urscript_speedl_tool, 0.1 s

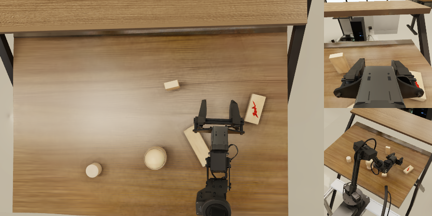R 54 716 13, 3 27 96, 100 2 -3, 48. Camera 786, -8 100 1, 100 8 0

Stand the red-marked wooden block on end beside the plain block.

speedl(in_tool([-0.028, 0.086, 0.002, -0.24, -0.20, 0.07]), a=5)
rq_move(0)
